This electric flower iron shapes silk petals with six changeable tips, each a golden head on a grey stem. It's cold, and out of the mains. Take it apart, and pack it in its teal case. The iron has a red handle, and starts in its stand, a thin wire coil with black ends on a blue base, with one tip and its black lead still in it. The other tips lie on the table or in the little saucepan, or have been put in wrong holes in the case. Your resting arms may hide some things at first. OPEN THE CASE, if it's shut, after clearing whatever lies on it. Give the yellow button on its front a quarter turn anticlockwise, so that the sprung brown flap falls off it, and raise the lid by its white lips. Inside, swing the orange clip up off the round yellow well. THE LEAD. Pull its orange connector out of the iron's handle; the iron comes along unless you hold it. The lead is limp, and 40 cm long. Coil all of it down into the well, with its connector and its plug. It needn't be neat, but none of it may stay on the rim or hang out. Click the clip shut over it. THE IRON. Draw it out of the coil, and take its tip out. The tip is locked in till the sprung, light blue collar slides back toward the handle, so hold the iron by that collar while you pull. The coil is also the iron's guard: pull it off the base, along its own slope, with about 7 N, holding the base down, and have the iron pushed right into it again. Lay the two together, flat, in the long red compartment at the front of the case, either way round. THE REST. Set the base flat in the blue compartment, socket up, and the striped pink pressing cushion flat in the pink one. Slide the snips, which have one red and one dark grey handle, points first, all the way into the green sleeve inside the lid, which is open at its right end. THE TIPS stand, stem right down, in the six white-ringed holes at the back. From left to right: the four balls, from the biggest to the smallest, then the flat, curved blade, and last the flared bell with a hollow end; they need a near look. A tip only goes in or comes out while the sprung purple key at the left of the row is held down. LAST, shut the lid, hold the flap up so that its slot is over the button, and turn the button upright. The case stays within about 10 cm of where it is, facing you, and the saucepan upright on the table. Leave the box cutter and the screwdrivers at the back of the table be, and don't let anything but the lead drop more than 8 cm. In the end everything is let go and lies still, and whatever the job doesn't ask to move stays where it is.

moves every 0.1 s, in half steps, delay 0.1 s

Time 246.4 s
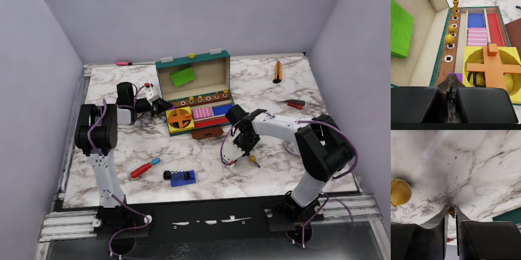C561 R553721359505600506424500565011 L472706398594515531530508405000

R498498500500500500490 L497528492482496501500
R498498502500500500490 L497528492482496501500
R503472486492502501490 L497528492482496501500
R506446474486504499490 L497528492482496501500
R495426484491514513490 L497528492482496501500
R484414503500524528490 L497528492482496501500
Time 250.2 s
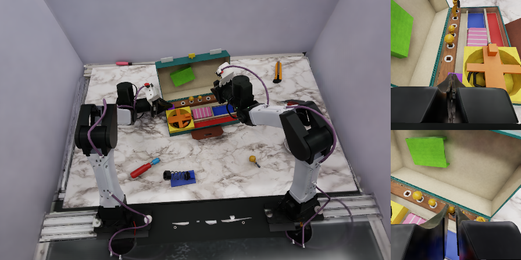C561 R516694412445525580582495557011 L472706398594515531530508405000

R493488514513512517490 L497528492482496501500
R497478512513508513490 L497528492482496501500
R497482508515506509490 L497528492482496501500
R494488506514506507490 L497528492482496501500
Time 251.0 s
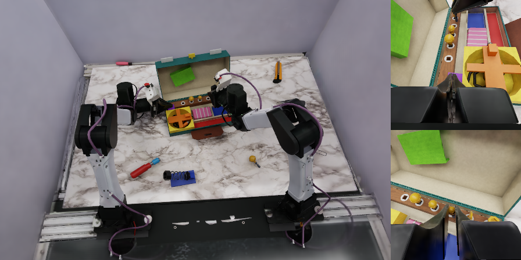C561 R514701412448523582585500553011 L472706398594515531530508405000

R496480506514506507490 L497528492482496501500
R496484504514506507490 L497528492482496501500
R496484504512504507490 L497528492482496501500
R498480506514504507490 L497528492482496501500
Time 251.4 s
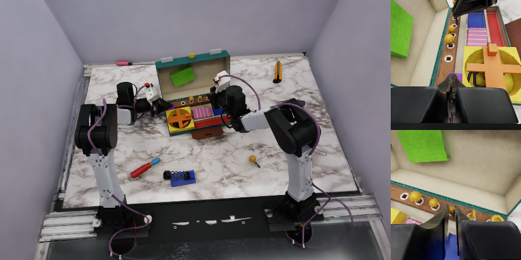C561 R513703412448522583585500553011 L472706398594515531530508405000

R501478508512504507490 L497528492482496501500
R500480506512504505490 L497528492482496501500
R500480506510504505490 L497528492482496501500
R500480506510504505490 L497528492482496501500
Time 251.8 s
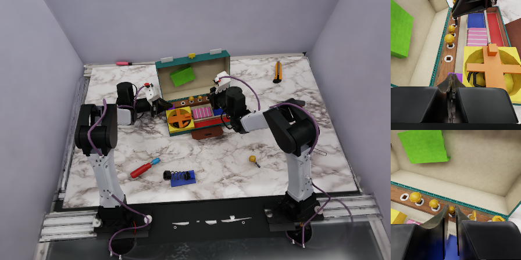C561 R513703412448520583585500553011 L472706398594515531530508405000

R500480506510504505490 L497528492482496501500
R500480506510504505490 L497528492482496501500
R500480506508504503490 L497528492482496501500
R500482506506502504490 L497528492482496501500
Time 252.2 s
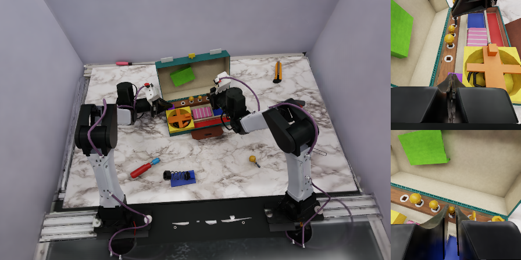C561 R513702412449518584585500552011 L472706398594515531530508405000

R500488504 L497528492482496501500
R500492502 L497528492482496501500
R500496502 L497528492482496501500
L497528492482496501500
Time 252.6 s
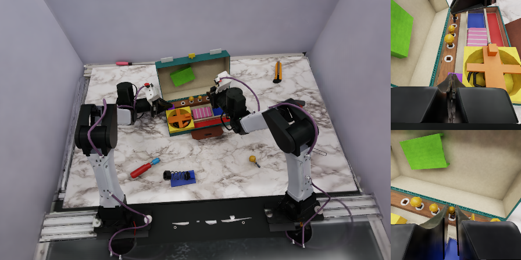C561 R513701413449515585586500552011 L472706398594515531530508405000

L497528492482496501500
R498498500 L497528492482496501500
R494498500 L497528492482496501500
R494500500 L497528492482496501500
R496502500 L497528492482496501500
R496506500 L497528492482496501500
R496512500 L497528492482496501500
R496518500 L497528492482496501500
R496522500 L497528492482496501500
R496522500 L497528492482496501500
R496520500 L497528492482496501500
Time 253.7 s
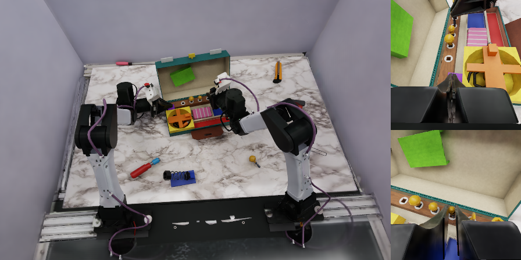C561 R512703413449515585586500551011 L472706398594515531530508405000

R496522500 L497528492482496501500
R498526498 L497528492482496501500
R498526498 L497528492482496501500
R500526496 L497528492482496501500
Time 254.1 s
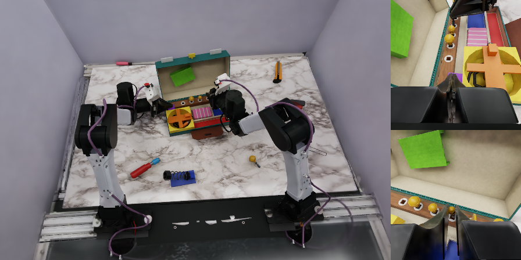C561 R512703413449513585586500552011 L472706398594515531530508405000

R500526496494500496490 L497528492482496501500
R500526496494500496490 L497528492482496501500
R500526496494500496490 L497528492482496501500
R500526496494500496490 L497528492482496501500
R500524496494500496490 L497528492482496501500
R500524496494500496490 L497528492482496501500
R500524496494500496490 L497528492482496501500
R502524496494500496490 L497528492482496501500
R502524496494500496490 L497528492482496501500
R502524496494500496490 L497528492482496501500
R500524496494500496490 L497528492482496501500
R500524494494500496490 L497528492482496501500
R499522492494500496490 L497528492482496501500
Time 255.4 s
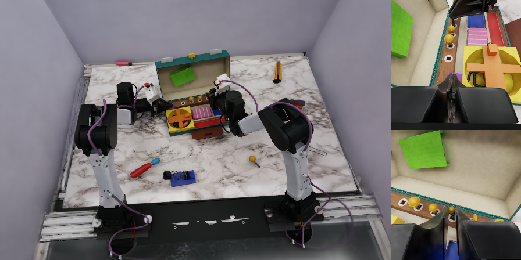C561 R512703413449512585586500551011 L472706398594515531530508405000

R497522490494500496490 L497528492482496501500
R497522490494498496490 L497528492482496501500
R497522490494498496490 L497528492482496501500
R497522490494498496490 L497528492482496501500
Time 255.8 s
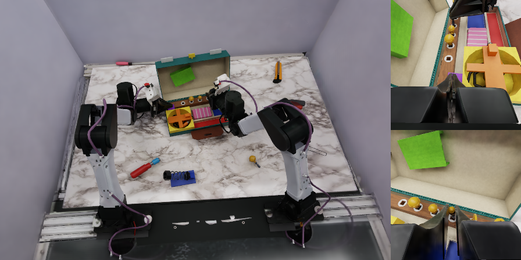C561 R512703413450512586586500550011 L472706398594515531530508405000

R497522490494498496490 L497528492482496501500
R497522490494498496490 L497528492482496501500
R497522490494496496490 L497528492482496501500
R497522490494496496490 L497528492482496501500
R499522490494496496490 L497528492482496501500
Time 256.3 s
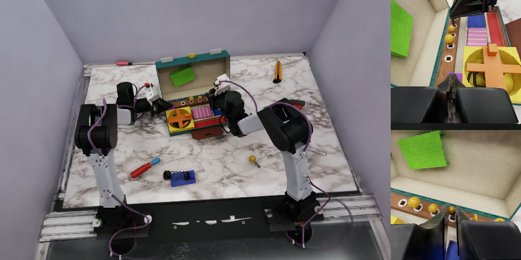C561 R512703413450512586587500550011 L472706398594515531530508405000

R499520490494498496490 L497528492482496501500
R499518492494498496490 L497528492482496501500
R500512494494498496490 L497528492482496501500
R500510494494498496490 L497528492482496501500
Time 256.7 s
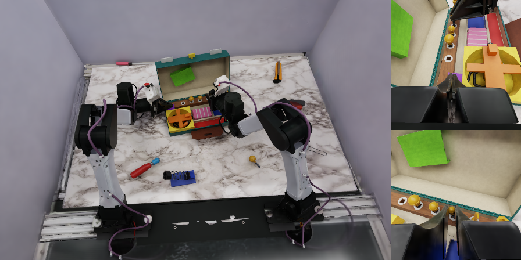C561 R512704413450512586586500551011 L472706398594515531530508405000

R502510496494498496490 L497528492482496501500
R502510496496500496490 L497528492482496501500
R502510496496500496490 L497528492482496501500
R502510496 L497528492482496501500
R502508496 L497528492482496501500
R502508496 L497528492482496501500
R502508496 L497528492482496501500
R502508496 L497528492482496501500
R502508496 L497528492482496501500
R502506496 L497528492482496501500
R502506496 L497528492482496501500
R502506496 L497528492482496501500
R502506496 L497528492482496501500
R502506496 L497528492482496501500
R502506496 L497528492482496501500
R502512498 L497528492482496501500
R500516500 L497528492482496501500
R500522502 L497528492482496501500
R500526504 L497528492482496501500
R500526504 L497528492482496501500
R500524504 L497528492482496501500
R500518502498498498514 L497528492482496501500
R500518502498500498508 L497528492482496501500
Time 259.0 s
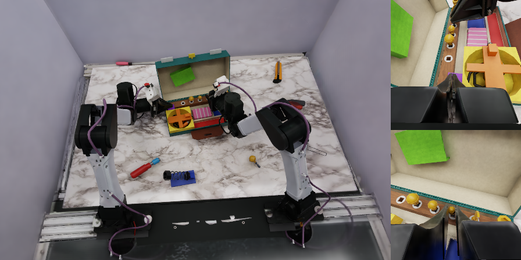C561 R512706413450513586586500550011 L472706398594515531530508405000

R500518502498498498507 L497528492482496501500
R499492510506500504500 L497528492482496501500
R499484512508500503500 L497528492482496501500
R499484512508502503500 L497528492482496501500
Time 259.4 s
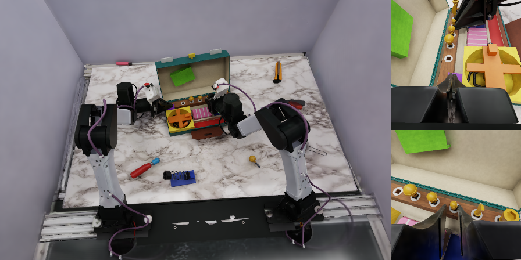C561 R512710412449519584586500552019 L472706398594515531530508405000

R501484512506502504500 L497528492482496501500
R515494485496500496500 L497528492482496501500
R527508460485498489500 L497528492482496501500
R529510456483498487500 L497528492482496501500
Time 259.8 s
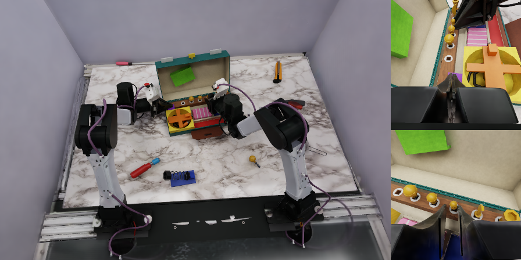C561 R512710411449518584586500552019 L472706398594515531530508405000

R542502439473498480500 L497528492482496501500
R550494431466498476500 L497528492482496501500
R546480437473498478500 L497528492482496501500
R551480429470498476500 L497528492482496501500
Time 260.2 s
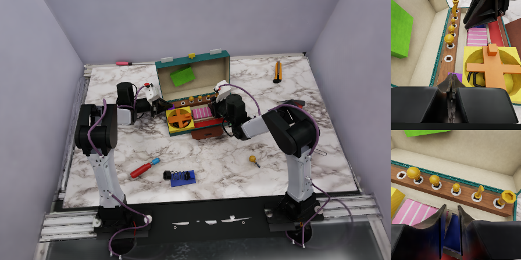C561 R516711403450532580585500553019 L472706398594515531530508405000

R552476431472498476500 L497528492482496501500
R548468437477498479500 L497528492482496501500
R550452437479496479524 L497528492482496501500
R552452433477496479524 L497528492482496501500
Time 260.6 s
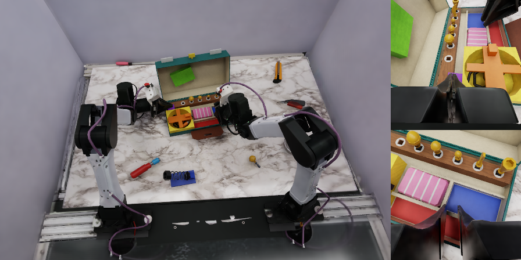C561 R522712392453552572584500554022 L472706398594515531530508405000

R548460439479496481517 L497528492482496501500
R550458435479496479500 L497528492482496501500
R552456433477496479500 L497528492482496501500
R545454445481496481500 L497528492482496501500
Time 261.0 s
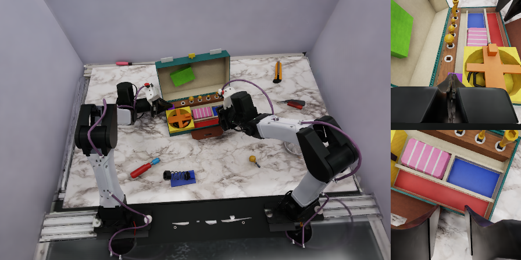C561 R528710381459567561583499556042 L472706398594515531530508405000

R545442445483496483500 L497528492482496501500
R545436445483496481500 L497528492482496501500
R539440453487496485500 L497528492482496501500
R543444449483496483500 L497528492482496501500
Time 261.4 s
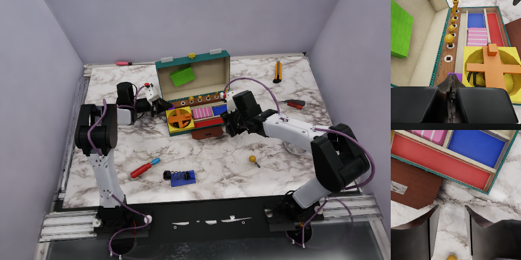C561 R535707371466580549581499558042 L472706398594515531530508405000

R548452441481496481500 L497528492482496501500
R545458447483496483500 L497528492482496501500
R548466439481494481500 L497528492482496501500
R550474437479494479500 L497528492482496501500
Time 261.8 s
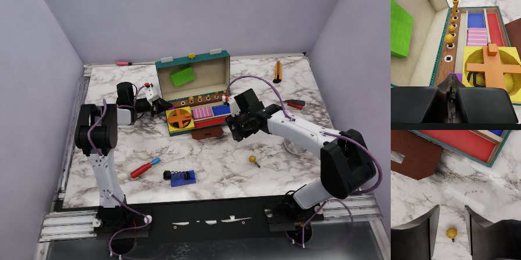C561 R541705361474589536580499560042 L472706398594515531530508405000

R543476449483494483500 L497528492482496501500
R541486451483496483500 L497528492482496501500
R537490459485496483500 L497528492482496501500
R530490470491496487500 L497528492482496501500
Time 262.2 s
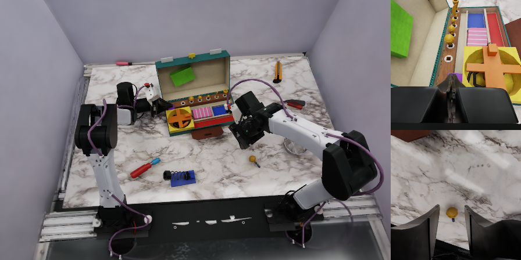C561 R547707351483596521579500561042 L472706398594515531530508405000

R527496476491496489500 L497528492482496501500
R523502480493496488500 L497528492482496501500
R521506483493496488500 L497528492482496501500
R519508485495496490500 L497528492482496501500
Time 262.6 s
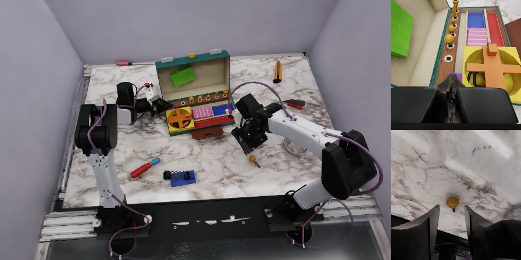C561 R550708346488598513579501562042 L472706398594515531530508405000

R519506487495496490500 L497528492482496501500
R515502491499496492500 L497528492482496501500
R515506491499496492500 L497528492482496501500
R513508491500496494500 L497528492482496501500
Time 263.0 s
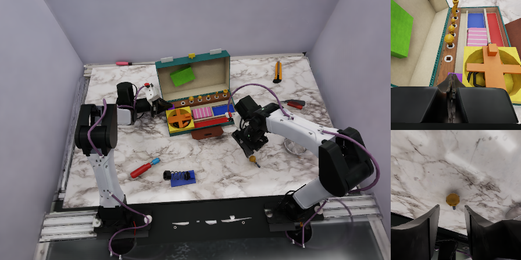C561 R552709344491599508578502562042 L472706398594515531530508405000

R513512491500496494500 L497528492482496501500
R511512491500496494500 L497528492482496501500
R508506495502496494500 L497528492482496501500
R506500500504496496500 L497528492482496501500
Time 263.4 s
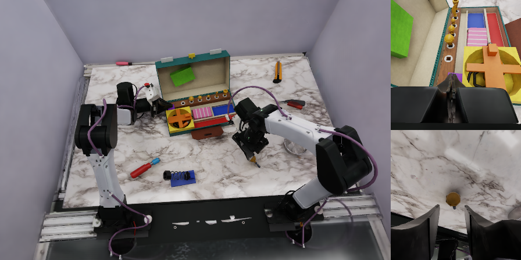C561 R553712343493600505578502562042 L472706398594515531530508405000

R504496504506496498500 L497528492482496501500
R506496504506498498500 L497528492482496501500
R506494504506498498500 L497528492482496501500
R506494504506498498500 L497528492482496501500
R506494504506498498500 L497528492482496501500
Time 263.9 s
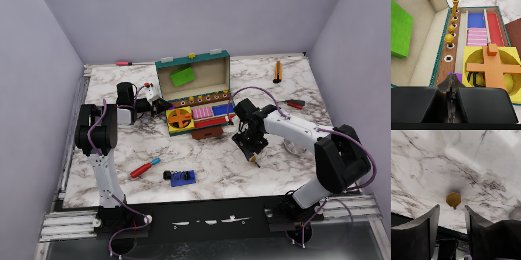C561 R553712342494600504578502562042 L472706398594515531530508405000

R504496504506498498500 L497528492482496501500
R502494504 L497528492482496501500
R500494504 L497528492482496501500
R498494504 L497528492482496501500
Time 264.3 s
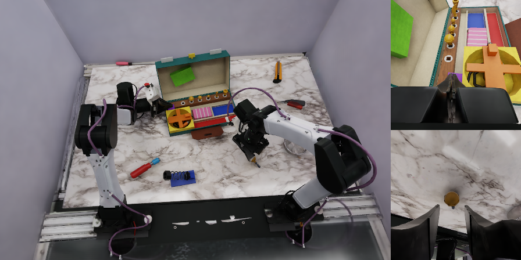C561 R554712342496600505578500563042 L472706398594515531530508405000

R498496504 L497528492482496501500
L497528492482496501500
L497528492482496501500
L497528492482496501500
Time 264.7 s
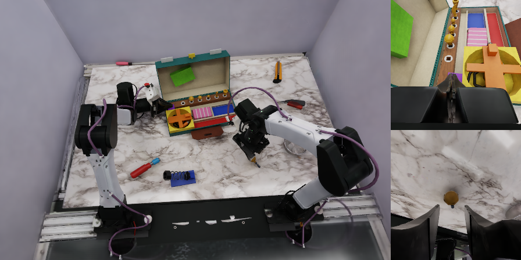C561 R554711343495600507578500563042 L472706398594515531530508405000

R496514504502498502500 L497528492482496501500
R494524504504496504500 L497528492482496501500
R492532505504494504500 L497528492482496501500
R492526505504494504500 L497528492482496501500
R492520505502496502500 L497528492482496501500
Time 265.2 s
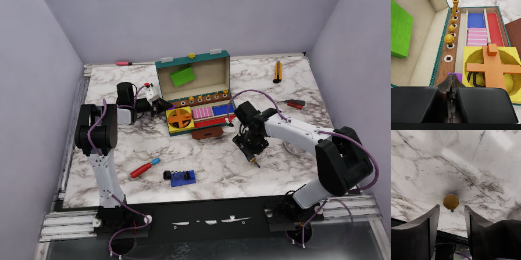C561 R554714343494599508577499564042 L472706398594515531530508405000

R496520502 L497528492482496501500
R500522496496500500500 L497528492482496501500
R503526492494500498500 L497528492482496501500
R503526490492502497500 L497528492482496501500
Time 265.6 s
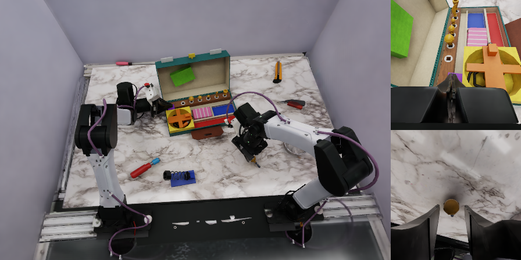C561 R553716343493599510576499565042 L472706398594515531530508405000

R503522492494502498500 L497528492482496501500
R502516494494502498500 L497528492482496501500
R500510496 L497528492482496501500
R500508498 L497528492482496501500
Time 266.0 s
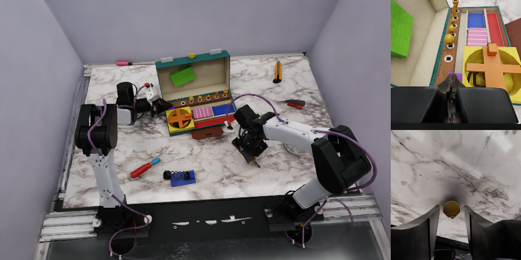C561 R554718342494599508576499565042 L472706398594515531530508405000

R500508498 L497528492482496501500
R500508498 L497528492482496501500
R500508498 L497528492482496501500
R498504498 L497528492482496501500
L497528492482496501500
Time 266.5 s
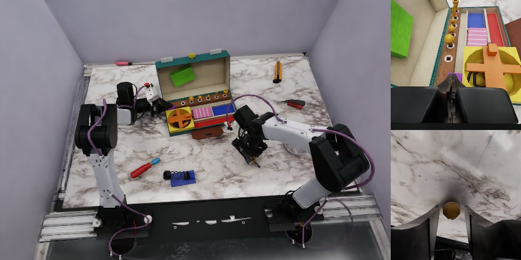C561 R554719342495600507576499565042 L472706398594515531530508405000

L497528492482496501500
L497528492482496501500
L497528492482496501500
L497528492482496501500
R498498500500500502460 L497528492482496501500
R498498500500500500460 L497528492482496501500
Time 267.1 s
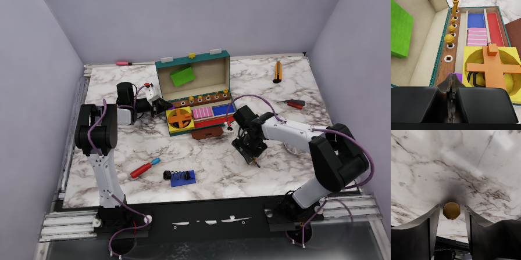C561 R554719342495600507576499565035 L472706398594515531530508405000

R500498502500500500472 L497528492482496501500
R500498502500500500474 L497528492482496501500
R500498502500500500474 L497528492482496501500
R500498502500500500474 L497528492482496501500
R505472490494500498490 L497528492482496501500
R511444477488502495490 L497528492482496501500
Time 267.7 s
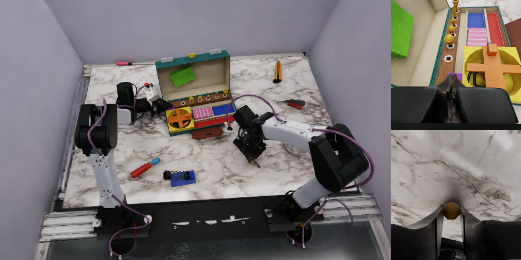C561 R554719342495600506576500565027 L472706398594515531530508405000

R490416499500502506490 L497528492482496501500
R469398522517502517490 L497528492482496501500
R447390550532502528490 L497528492482496501500
R432390567538500532490 L497528492482496501500
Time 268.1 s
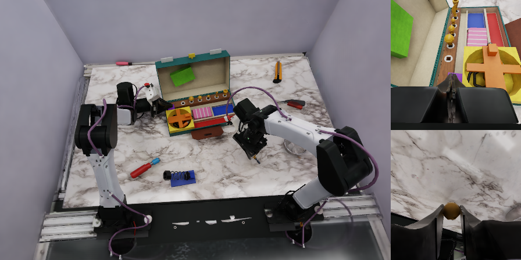C561 R551709344491599509576501565027 L472706398594515531530508405000

R421396575540500533490 L497528492482496501500
R411400578540500535490 L497528492482496501500
R409398580543500537490 L497528492482496501500
R407392584545500539490 L497528492482496501500
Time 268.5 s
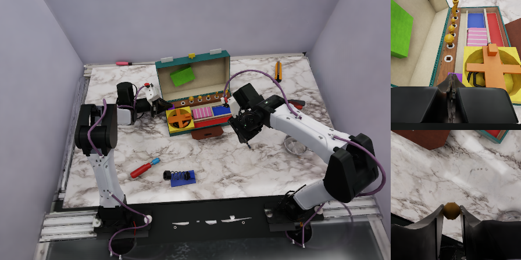C561 R541695355477594527577500564027 L472706398594515531530508405000

R406386588547500539490 L497528492482496501500
R406384590549500541490 L497528492482496501500
R400386595549498541490 L497528492482496501500
R394392601551498541490 L497528492482496501500
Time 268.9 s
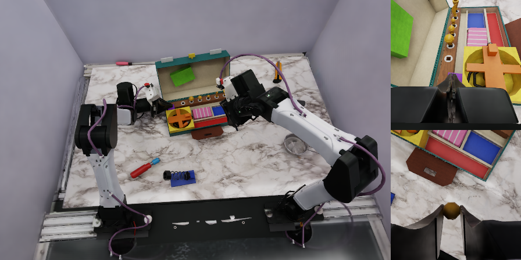C561 R530680366463582544577500564027 L472706398594515531530508405000

R396418599547498539490 L497528492482496501500
R400438593545498537490 L497528492482496501500
R409452584542498535490 L497528492482496501500
R411464582542498535490 L497528492482496501500
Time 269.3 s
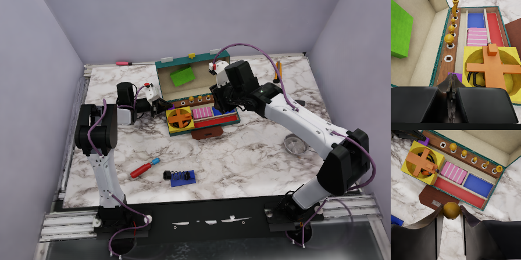C561 R518673379452567557576500565027 L472706398594515531530508405000

R411474580545498537490 L497528492482496501500
R418486569540498535490 L497528492482496501500
R420498565540498533490 L497528492482496501500
R420498565540498535490 L497528492482496501500
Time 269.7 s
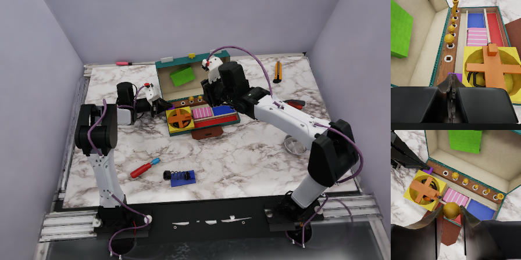C561 R508675389445552565576500565027 L472706398594515531530508405000

R428488559540498533490 L497528492482496501500
R426482563542500535490 L497528492482496501500
R424474565547500539490 L497528492482496501500
R428468559545500539490 L497528492482496501500
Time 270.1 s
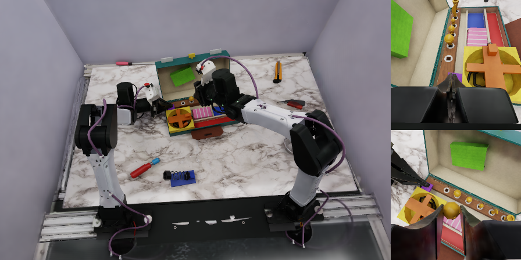C561 R499682397439538570575500566027 L472706398594515531530508405000

R433484552540500533490 L497528492482496501500
R439494546534500530490 L497528492482496501500
R452480535530500526490 L497528492482496501500
R456480533527502522490 L497528492482496501500
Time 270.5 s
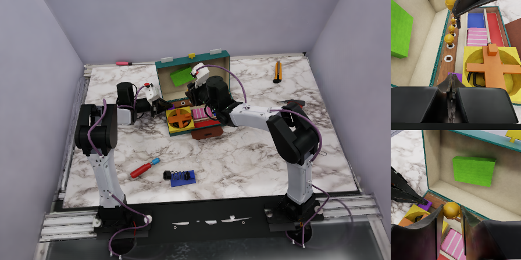C561 R491690405436525573575500566027 L472706398594515531530508405000

R458470533526502522490 L497528492482496501500
R462454529526502522490 L497528492482496501500
R471466516519502517490 L497528492482496501500
R480476503513502511490 L497528492482496501500
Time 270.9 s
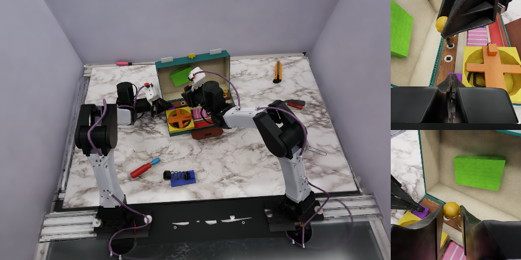C561 R487696408435520573575500566027 L472706398594515531530508405000

R484478497510500507490 L497528492482496501500
R486484495509502507490 L497528492482496501500
R486490497509502507490 L497528492482496501500
R486492497509502507490 L497528492482496501500
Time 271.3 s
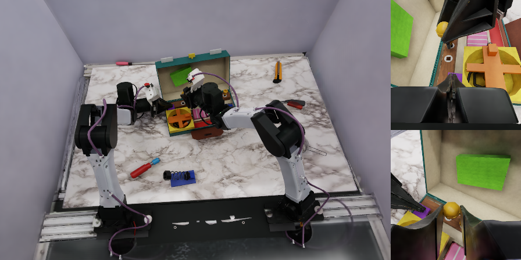C561 R486697408434520573574500567027 L472706398594515531530508405000

R488496495509502507490 L497528492482496501500
R490490497509502507490 L497528492482496501500
R490488497510504507490 L497528492482496501500
R490492495509504507490 L497528492482496501500
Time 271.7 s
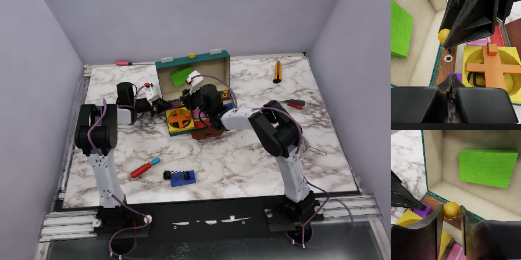C561 R485699407434521572574500567027 L472706398594515531530508405000

R490494495509504507490 L497528492482496501500
R492492495509504507490 L497528492482496501500
R496488496509504507490 L497528492482496501500
R498482498509504507490 L497528492482496501500
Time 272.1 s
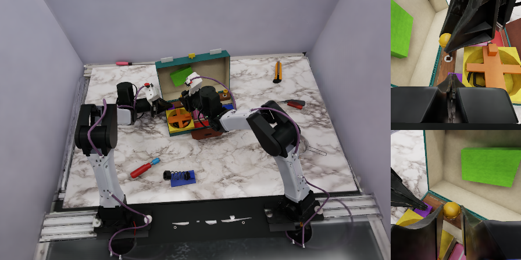C561 R484701407434520572574500568027 L472706398594515531530508405000

R496480500509504507490 L497528492482496501500
R496480500509504507490 L497528492482496501500
R496482500508504505490 L497528492482496501500
R496484498506502506490 L497528492482496501500
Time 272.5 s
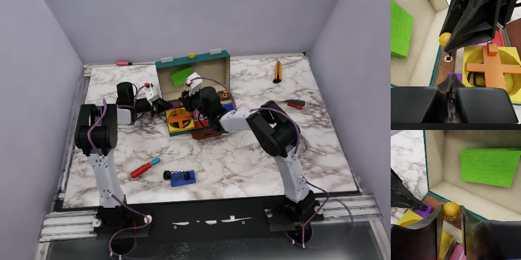C561 R484700406434518573574500567027 L472706398594515531530508405000

R498488500 L497528492482496501500
R500492502 L497528492482496501500
R502496502 L497528492482496501500
L497528492482496501500
